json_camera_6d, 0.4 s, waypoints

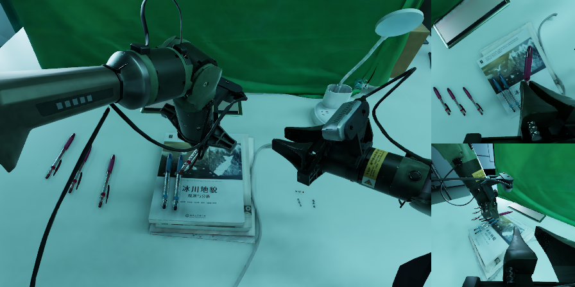R 124 -7 473, -73 -30 61, 66 -51 55, 35. L -29 3 527, 1 43 90, 85 48 -24, 8. Camera 518, 4 -68 -73
{"right": {"position": [0.124, -0.007, 0.473], "rotation": [-0.150, -0.807, -0.571, 0.665, -0.510, 0.546], "gripper": 0.035}, "left": {"position": [-0.029, 0.003, 0.527], "rotation": [0.531, -0.770, 0.354, 0.847, 0.475, -0.238], "gripper": 0.008}}

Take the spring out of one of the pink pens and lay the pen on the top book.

{"right": {"position": [0.131, 0.000, 0.481], "rotation": [-0.234, -0.824, -0.516, 0.649, -0.528, 0.547], "gripper": 0.036}, "left": {"position": [-0.044, 0.031, 0.537], "rotation": [0.092, -0.835, 0.542, 0.994, 0.108, -0.003], "gripper": 0.000}}
